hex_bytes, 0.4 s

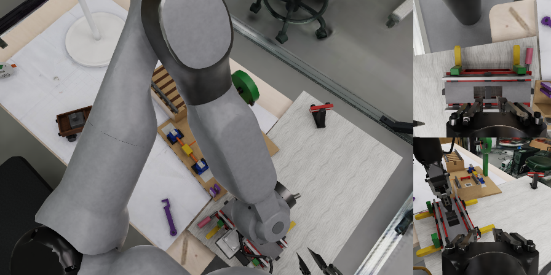R 227 900 71, -28 57 77, 94 0 34, 27. L 111 925 136, 6 100 7, -67 -1 74, 24. Camera 1016, 0 93 37, 100 0 0

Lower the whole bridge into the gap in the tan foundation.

800800800800800800B248027F58638098027F0B98
